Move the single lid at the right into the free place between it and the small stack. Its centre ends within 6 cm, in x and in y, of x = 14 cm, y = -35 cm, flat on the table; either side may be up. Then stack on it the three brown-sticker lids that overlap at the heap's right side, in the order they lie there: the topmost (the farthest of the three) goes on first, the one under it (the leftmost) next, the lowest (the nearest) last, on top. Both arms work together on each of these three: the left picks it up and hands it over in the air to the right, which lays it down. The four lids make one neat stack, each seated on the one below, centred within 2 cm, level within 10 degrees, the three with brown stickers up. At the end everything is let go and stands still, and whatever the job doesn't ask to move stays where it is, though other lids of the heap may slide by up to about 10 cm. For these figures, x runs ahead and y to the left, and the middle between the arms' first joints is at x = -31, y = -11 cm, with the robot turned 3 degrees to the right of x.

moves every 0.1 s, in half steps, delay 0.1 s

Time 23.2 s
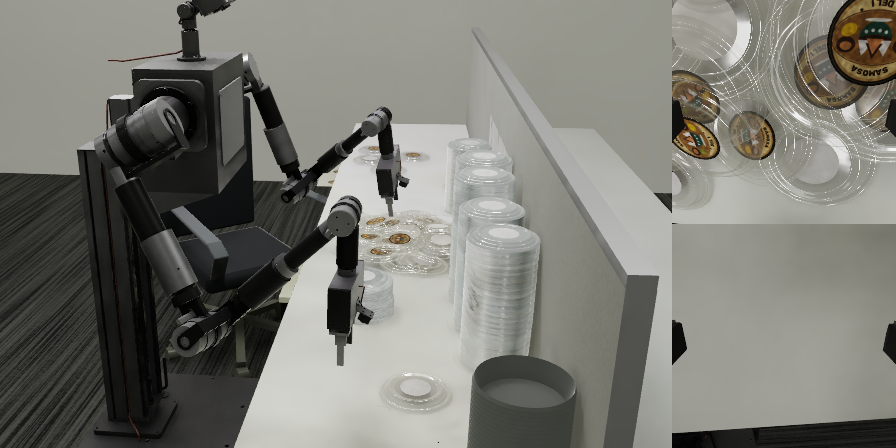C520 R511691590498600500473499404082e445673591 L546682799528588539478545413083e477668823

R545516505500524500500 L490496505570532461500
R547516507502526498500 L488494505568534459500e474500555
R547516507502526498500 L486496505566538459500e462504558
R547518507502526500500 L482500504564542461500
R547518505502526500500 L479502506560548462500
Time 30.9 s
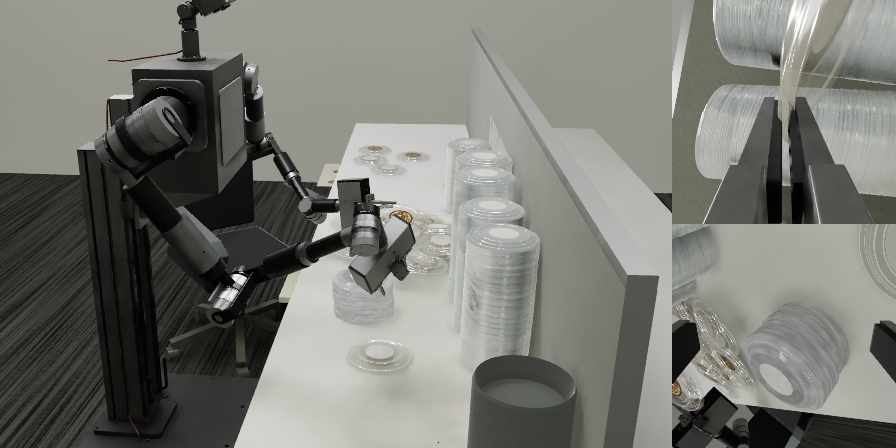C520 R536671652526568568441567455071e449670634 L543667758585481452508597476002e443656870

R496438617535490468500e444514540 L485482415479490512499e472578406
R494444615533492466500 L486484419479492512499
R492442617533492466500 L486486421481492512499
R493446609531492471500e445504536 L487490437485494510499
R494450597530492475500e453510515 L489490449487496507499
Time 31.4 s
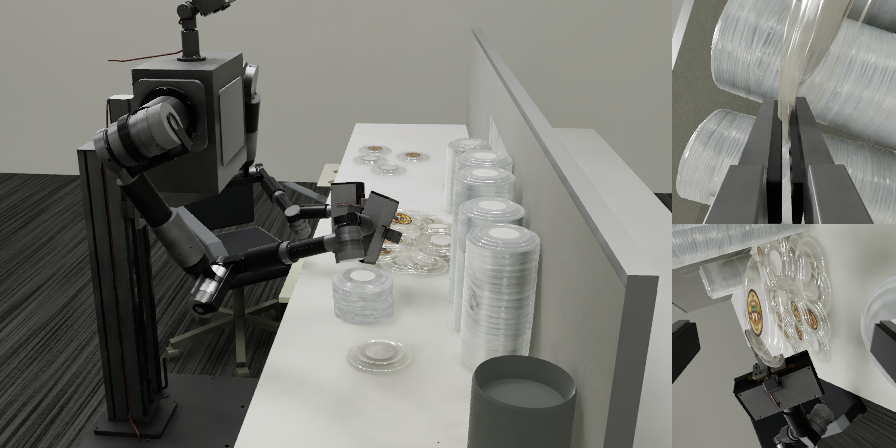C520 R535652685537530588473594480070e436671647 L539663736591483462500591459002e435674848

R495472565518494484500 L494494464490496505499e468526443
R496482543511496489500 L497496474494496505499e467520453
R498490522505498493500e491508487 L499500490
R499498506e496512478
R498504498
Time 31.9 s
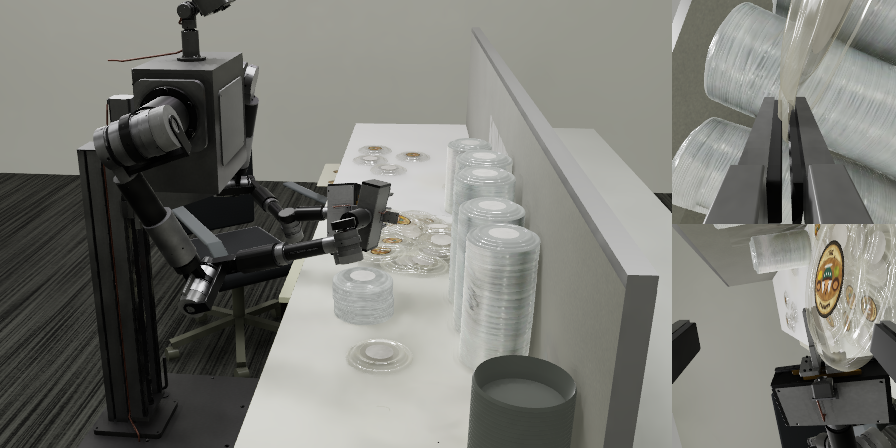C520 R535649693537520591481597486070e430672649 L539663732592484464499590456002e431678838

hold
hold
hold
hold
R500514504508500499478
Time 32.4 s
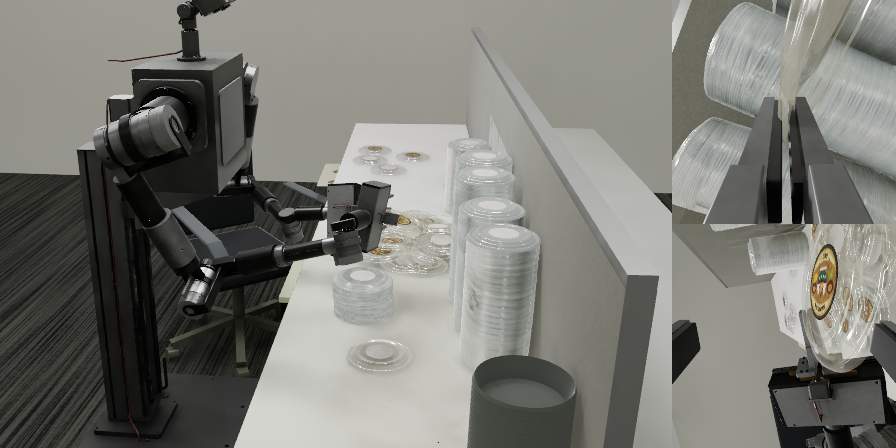C520 R535649693537521591480597486070e428673647 L539663732592484464499590456002e431678838

R501526508514502501478
R499548514524504500492e448516485
R500560518534506497500e438518482
R500568522534506499500
R505550530534506499500
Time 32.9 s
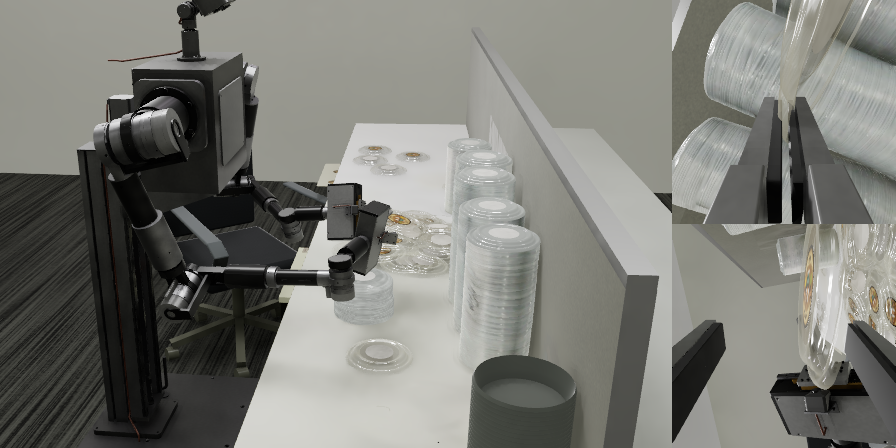C520 R536661696541497591483598510049e420675647 L539663732592484464499590456002e431678838

R512520537532506495500e483498508
R518500538527506491500e494502499
R512498535521504492500
R511494529517504494500
R508494515510502497500e501502494
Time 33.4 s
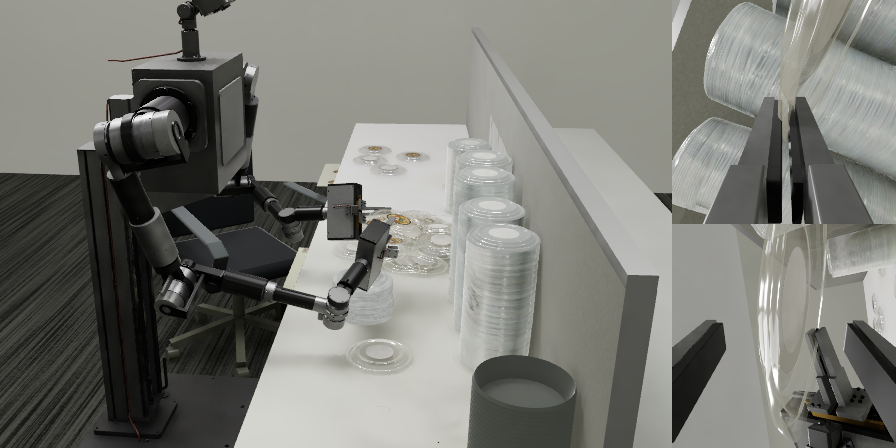C520 R538663705544474586490594534049e417674650 L539663732592484464499590456002e431678838

R502498504e498508482
hold
hold
hold
hold
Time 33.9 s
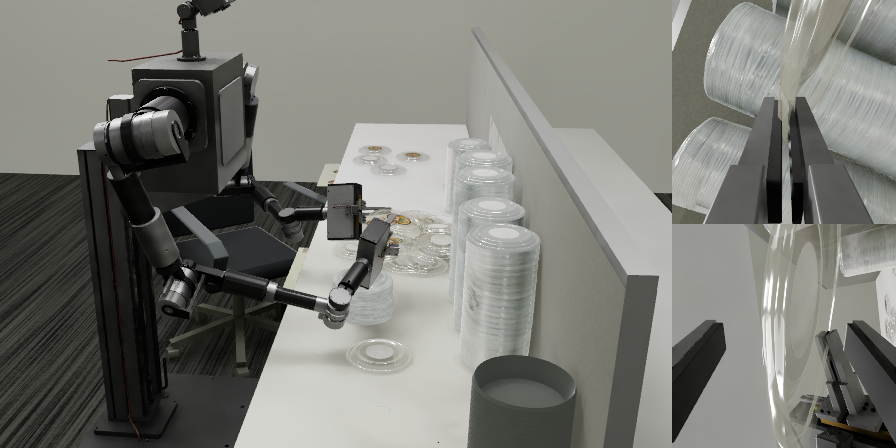C520 R539662706544472585491593535049e417674650 L539663732592484464499590456002e431678838

hold
R500500500500500500460
R500500500500500500460
R500500500500500500476
R500500500500500500488
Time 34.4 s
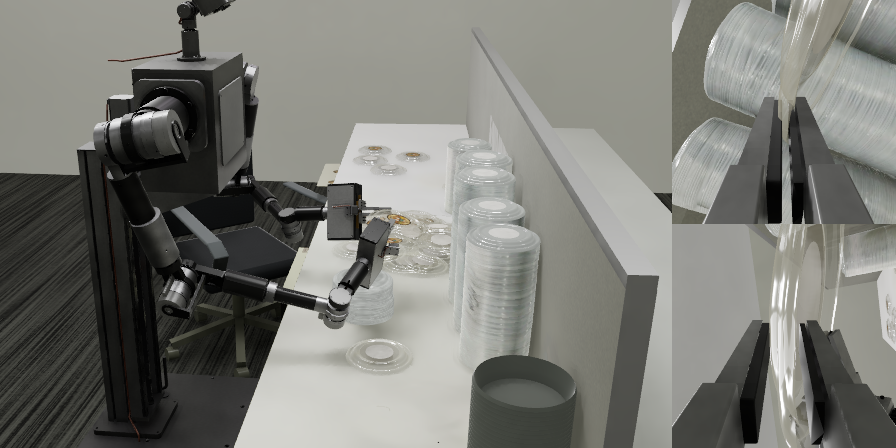C520 R539662706544472585491593535007e417674650 L539663732592484464499590457002e430678839

R500500500500500500494
R500500500500500500494
R500500500500500500494
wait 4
L484502518500500500540
L469506535500500500540
R496502480494500499494e493520454 L450524565506494503540
R492506461488500499494e489528431 L439534589513488507540
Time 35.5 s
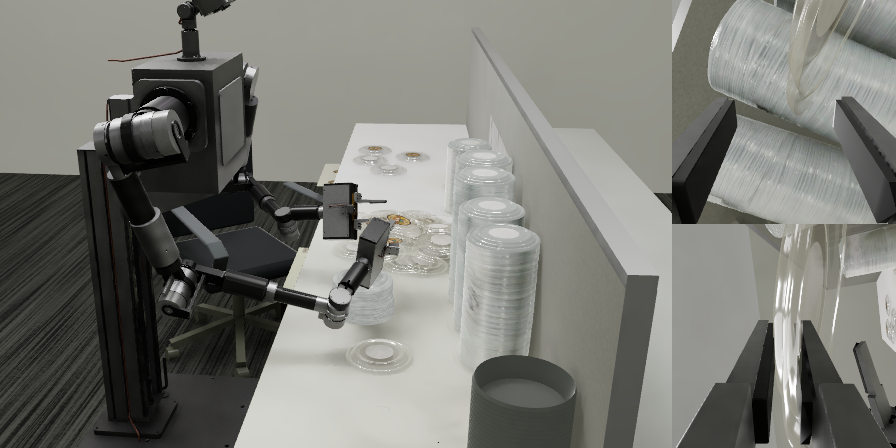C520 R539662705544473586491594534007e417675646 L533665740593485466498590457054e424675844

R482518423478496498494 L446554602526476515528
R477520398472496499494 L457566609536466520509e399480510
R478522382468498497494 L459572613536462522500
R475522378466496498494 L459574613536460522500
R477524376466496498494 L465576612535462525500
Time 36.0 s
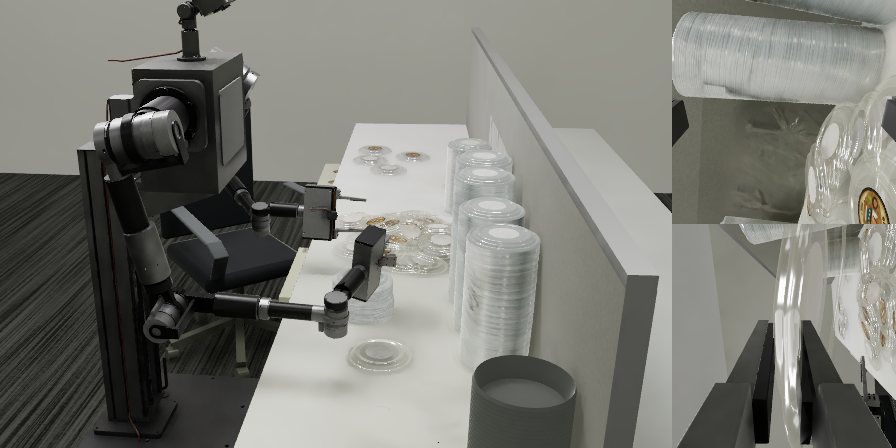C520 R533666679541495591492599510007e415681623 L521681769600507494492599486080e404670850

R477524376468498497494 L471578610531464527500e457492488
R477534378472498499494 L487568586517474526500e485496495
R480544379476498498494 L500558562504482524500
R482558387484498498494 L520538538501490512500
R485566393490500499494 L534520517
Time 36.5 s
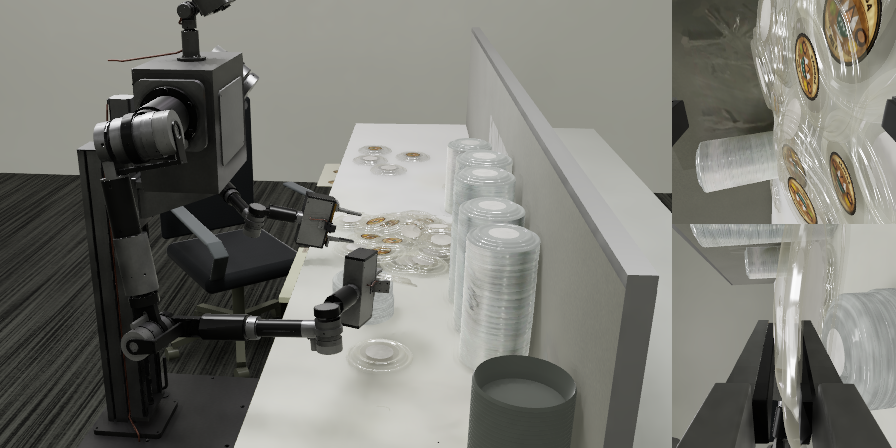C520 R528676648538515591494599487007e413682601 L519698789594528518473596495080e396669847

R490554423494500501494e493496473 L523506506
R495540448e499498488 L506500503e517500510
R500520476 Le513498511
R499506494
hold
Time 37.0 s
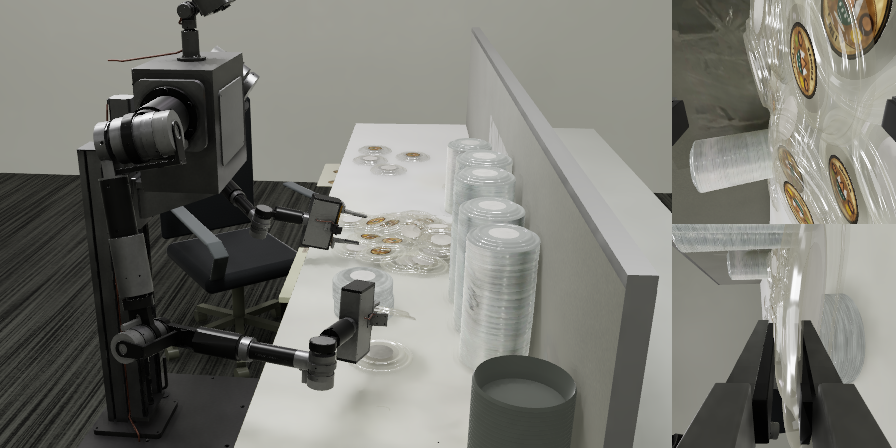C520 R526685637538517591493598484007e413681595 L522698790595527519474596496080e399669848

hold
R500506498 L498510524501496506500
R500510498 L495520549499492510500
R498520498 L497524553497492510500
R498528498 L499526546499492510500
R498534496 L507518529501496506500
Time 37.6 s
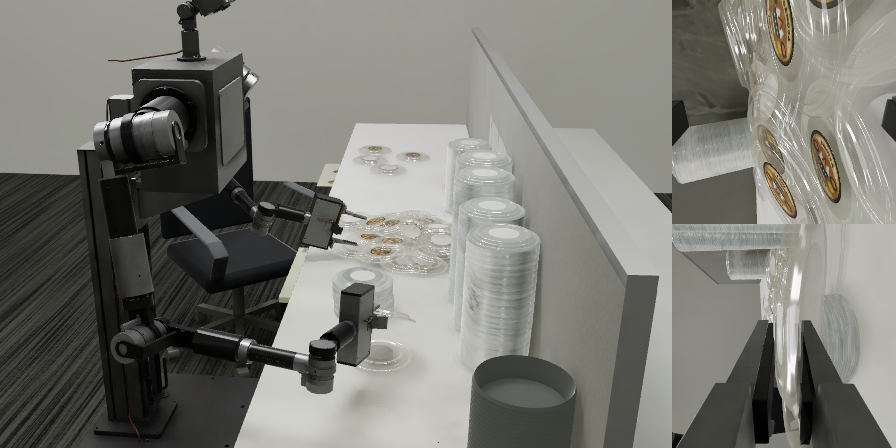C520 R526689636538517591494598484007e413681595 L522703799591534523467594492080e399668851

R498540496 L514512515e524498516
R498538498 L523504510e532502515
R500534498 L531500507
R500526498 L531498507
R500520500 L531498509
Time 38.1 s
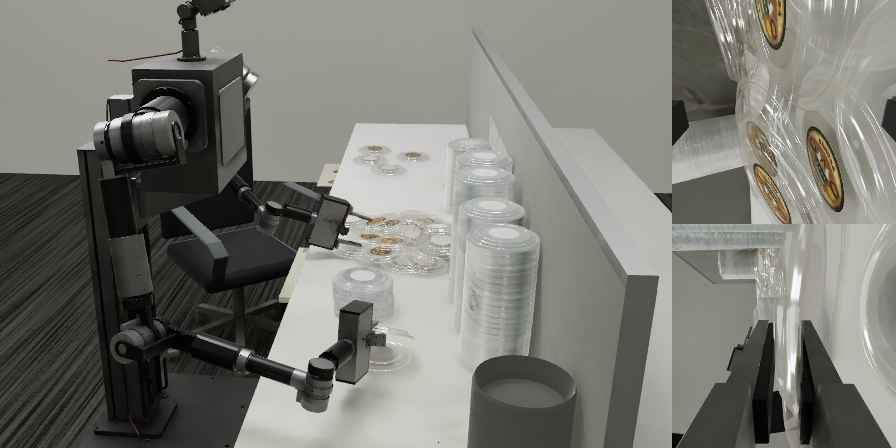C520 R525698635538518591493598484007e412681595 L527705802591535523466594492080e404668853

R500516500 L533498509
R500512500 L533498509
R500506502 L531498509
L531496509e535502510
L519498506e527500509
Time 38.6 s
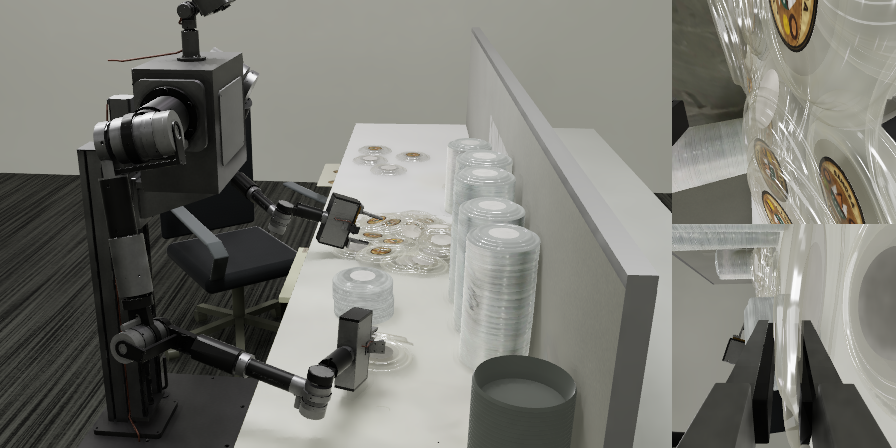C520 R525701635538517591493598484007e412681595 L536704805591535524466594492080e409669854

L508498501
hold
hold
hold
hold
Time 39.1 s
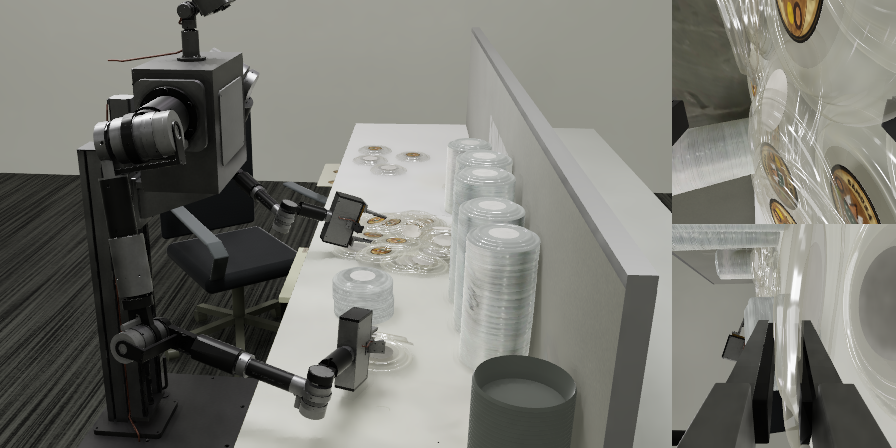C520 R525701635538517591493598484007e412681595 L537704805591535524466594493080e412666858

R495508492498500502540 L501488494497518492460
R495514486498500502540 L503474490496538484460
R494512484496500502540 L503470494500552478460
R495510486494500503536 L507468491500560476460
R495508486494500503522 L513472493500558478470
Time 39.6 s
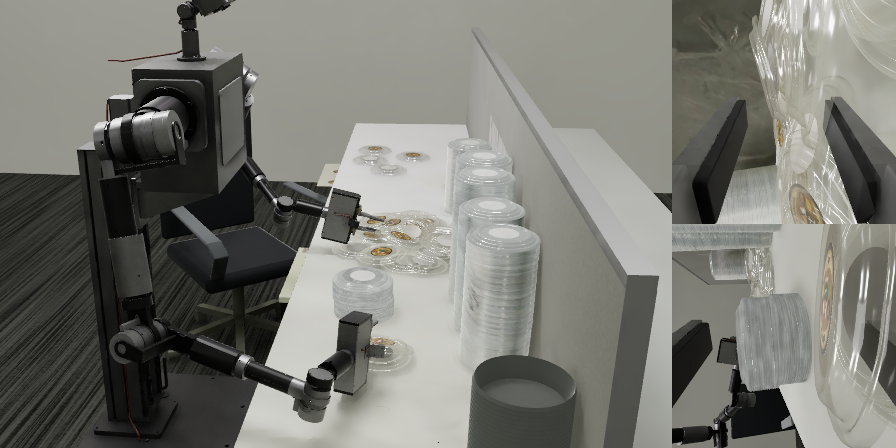C520 R525703633538520590493598481077e412681594 L538698801597520488479598498014e418652875

R495506486494500503504 L519472492500554478487e599398582
R493504487492500503500 L521478492500542482500e592426551
R493504487492500503500 L523482492503532486500
R490508477 L519488492501516492500
R489512471496500502500 L518490496
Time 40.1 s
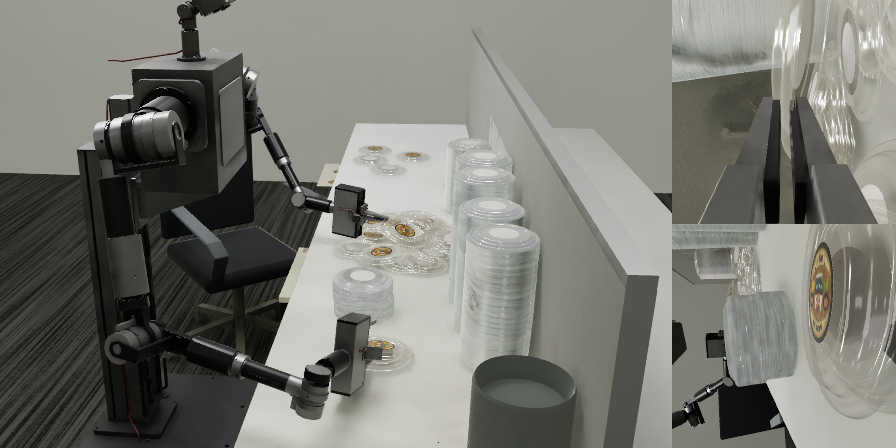C520 R522704628537526589490596475082e410680590 L543692799589506455494600502003e435634890

R486508463 L507476493497500494498
R484498459 L499462492495500488498
R484484461 L495454490492500485498
R487472467 L495450490492500485498
R492480481 L497472494495500492498e508498501
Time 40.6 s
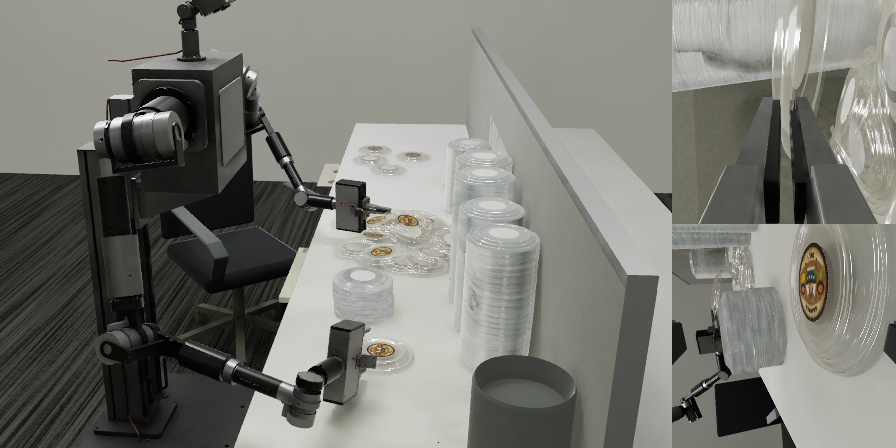C520 R519702620537528589490596474082e408679586 L543683797590496456504600498003e436634890

R497496494 L500494498e510496501
hold
hold
hold
hold
R501478506500500500488 L497490486498500496498
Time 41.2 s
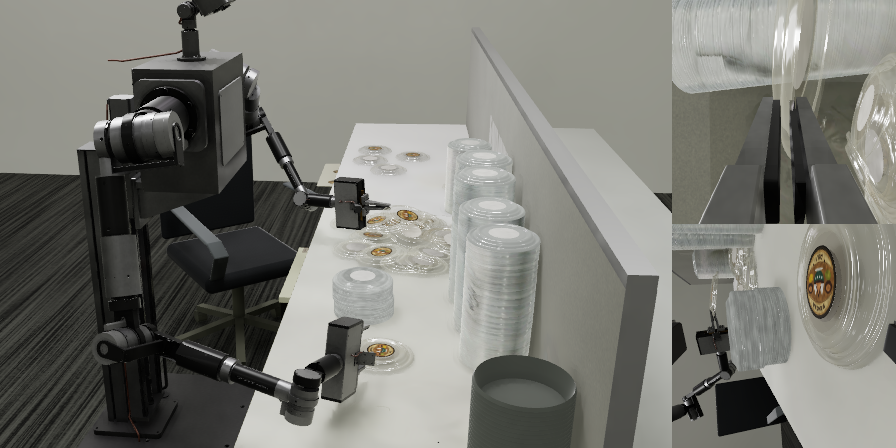C520 R519701619537527589490596474082e408679585 L543682796589494455505600496003e436636888

R503456514500500500488 L495482472497500494498
R508418539 L488468441495498490498
R513390563 L481456415491496487498
R520384592504500500500 L475454390487496487498
R526388614506500501500 L471456376487496487498e490594421
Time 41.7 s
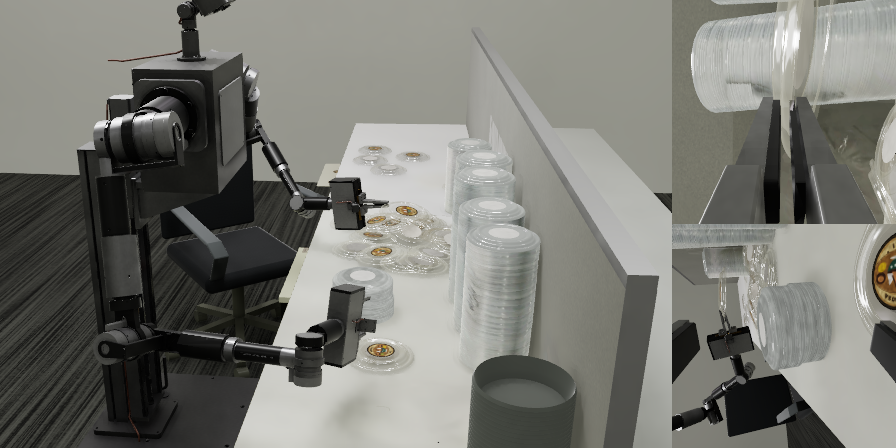C520 R521680631537527589488596476071e410680590 L539674779589484458514599492003e432648879

R528402636506500503500e550512577 L470460368487498489498e497594408
R532416650506500503500e554510591 L470466364487498491498
R535424659509500505500 L470470364485496493498
R535430661509500505500 L470474362485498495498
R532438650509500505500 L473478374488498497498e494564382
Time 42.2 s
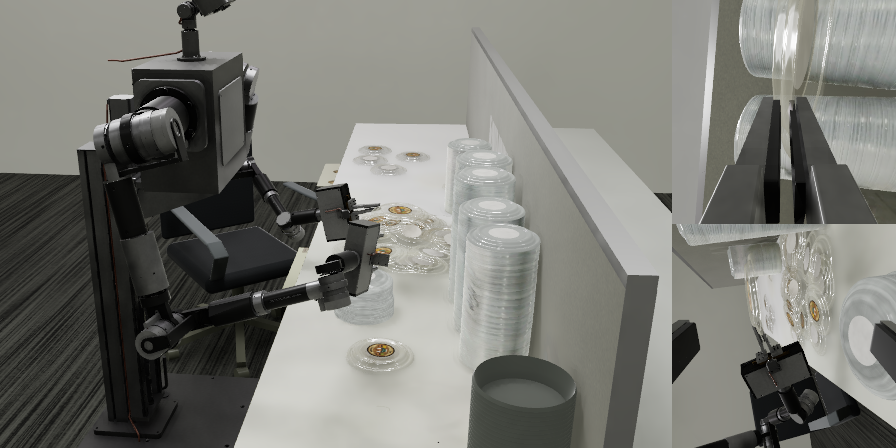C520 R530660670537524590482597481071e422681608 L531665744589472463522596481003e429670854

R528440638508498503500 L476480388488498497498
R520456598506498501500e534488573 L484486419492500497498
R511470567e522490554 L489490449494500499498
R505484532 L496496478e479510468
R501494508 L499498494e480504484
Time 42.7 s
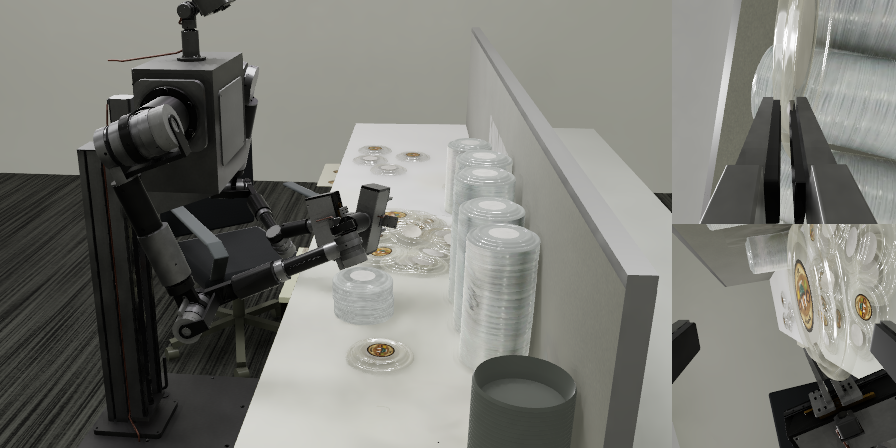C520 R534650692536521591481597485071e430680624 L527663725588468465524594476003e427679834

hold
hold
hold
hold
R498510502506500495477
R496520504511502489477
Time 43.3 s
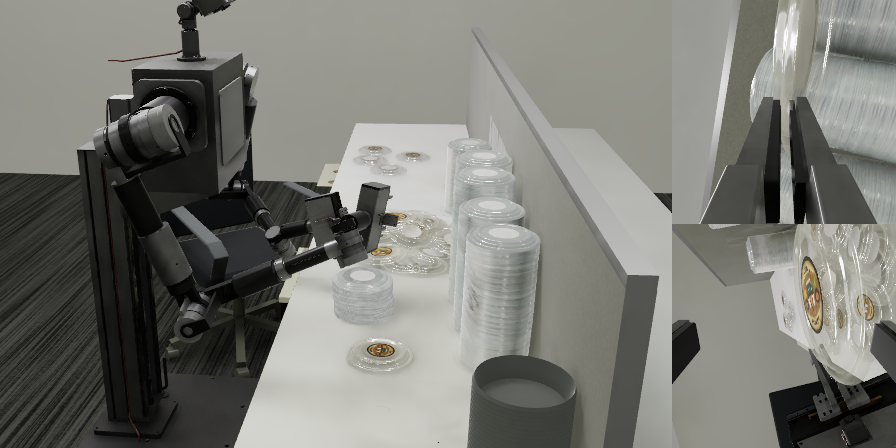C520 R535649692537518591483598487056e428680625 L527663725588469465524594476003e426680833

R495538509518502480492
R491550513523500473500
R494548519526500475500
R498536524528502477500
R507514533528502483500e493494527
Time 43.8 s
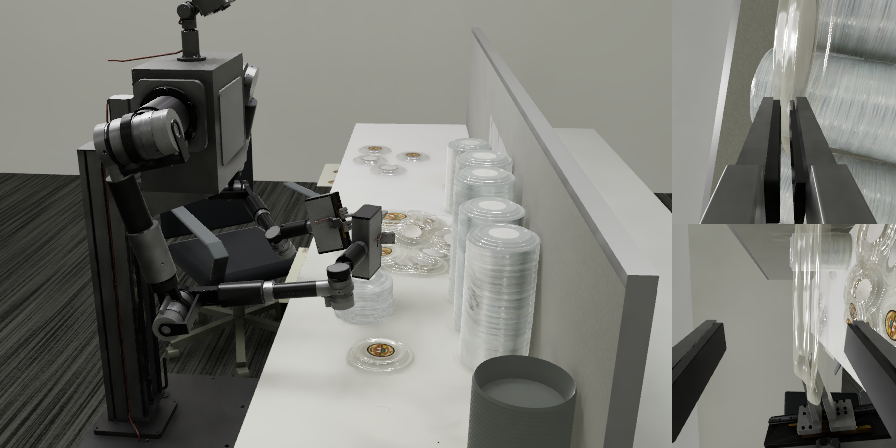C520 R534660697538487591507599511049e418680632 L527663725588469465524594476003e426680833

R512498539527500489500e510494523
R512494535519498492500
R511492529517498494500
R506494516510500497500
R503498506e501502494
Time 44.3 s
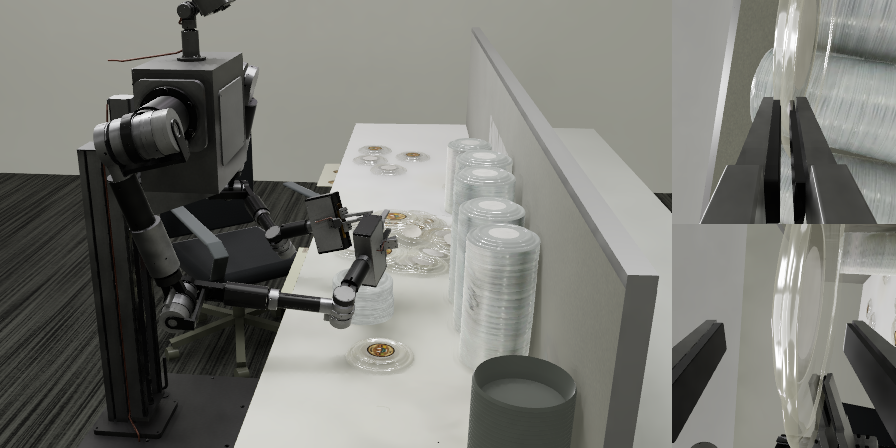C520 R536659704537472589512596525049e419678638 L527663725588469465524594476003e426680833

Re501504488
hold
hold
hold
R500500500500500500460
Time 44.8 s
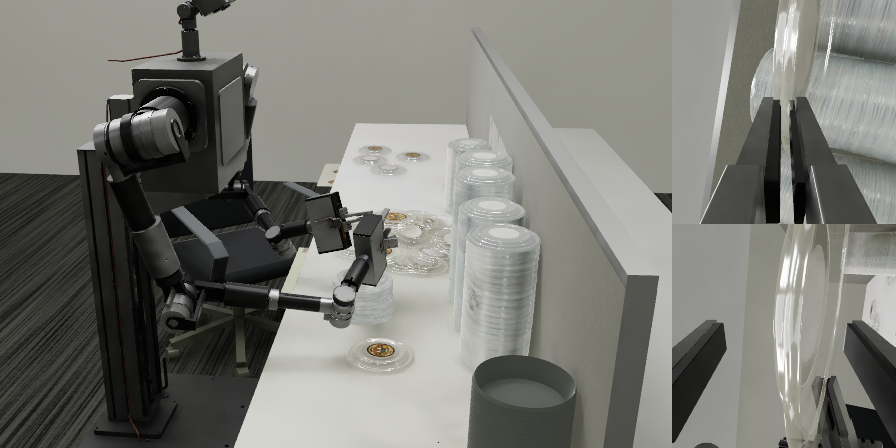C520 R536659704537472588512596526048e419679637 L527663725588469465524594476003e426680833

R500500500500500500460
R500498500500500500476
R500500500500500500489
R500500500500500500493
R500500500500500500493
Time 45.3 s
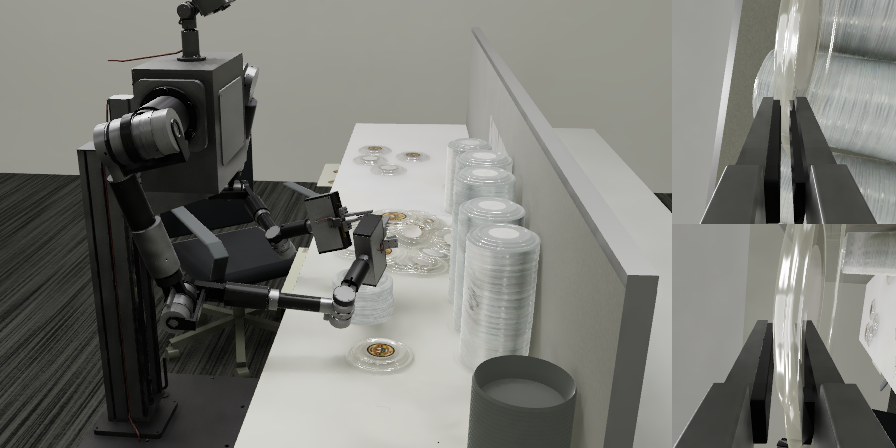C520 R536659704537472589511596526007e419679636 L526662725588468465525594476003e424680833

R500500500500500500493
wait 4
L488506515500500500540
L473510531500498500540
R498504480494500501493 L463524546502490504540
R494508462490500503493e493514448 L460536556503482508540
R488518427483500508493e484518421 L477548549502466516527e400502446
R482528401475500511493 L496554539500452524508e390510389
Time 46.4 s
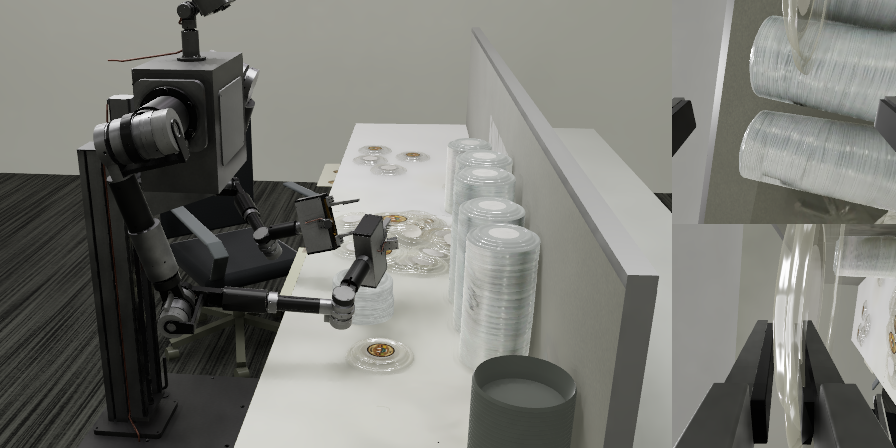C520 R535660696537479590510598518007e418680628 L520669738594474479522595478079e413678828

R482530383473502511493 L506562536497440530500
R480530379473500513493 L512568535495432533500
R481532377473500513493 L514570535496428535500
R483534377473502511493 L513568533498428534500
R484542381477502508493e488494427 L510570537496436535500e552490360
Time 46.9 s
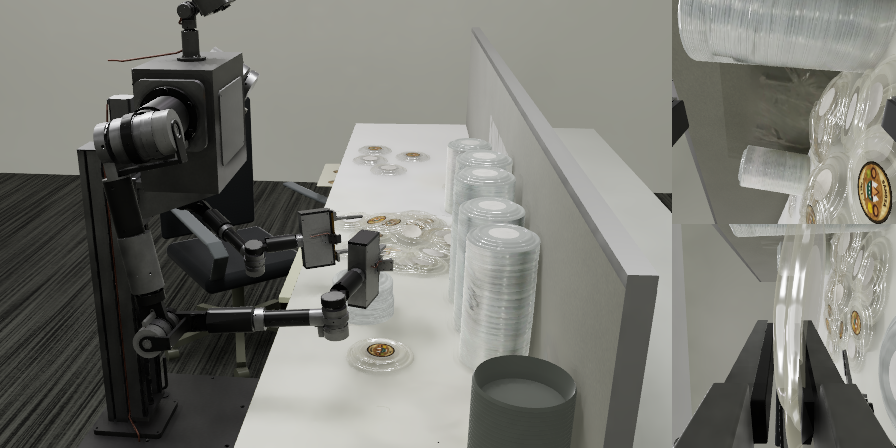C520 R530667665539505592498600495007e414682604 L522687747592502539505599484080e398678791

R484550385481500508493e490492439 L508570541492442535500e580494399
R487558393486500505493 L508558539491460527500
R488566399490502503493 L504550536490476521500
R490554427 L510536535495488511500e538516520
R495540450 L525518530e548524541
